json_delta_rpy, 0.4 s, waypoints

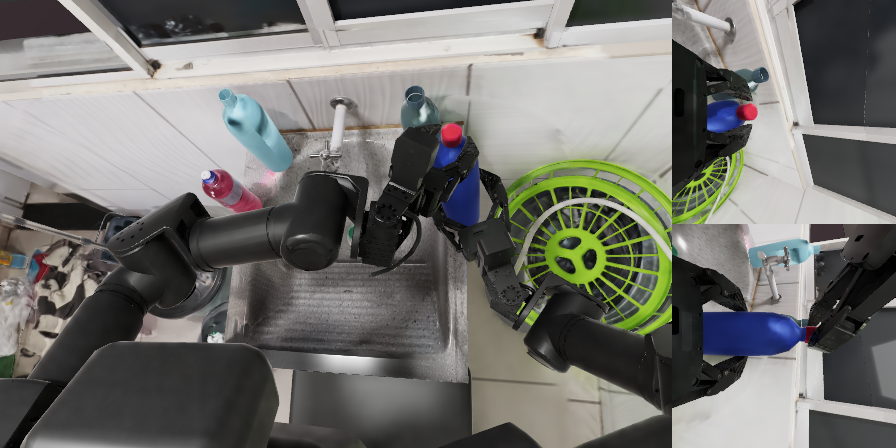R 475 -221 119, 94 34 -9, 34 -94 3, 76. L 494 -216 243, 80 -38 -46, -44 -90 -2, 47. Camera 150 -200 948, 26 23 -94, 6 -97 -22

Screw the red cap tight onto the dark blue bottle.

{"right": {"position": {"x": 0.5, "y": -1.5, "z": -0.5}, "rotation": {"roll": 0.0, "pitch": 0.0, "yaw": -0.2}, "grip": 0.65}, "left": {"position": {"x": -2.7, "y": -3.7, "z": 0.5}, "rotation": {"roll": -1.3, "pitch": 0.7, "yaw": -3.1}, "grip": 0.29}}
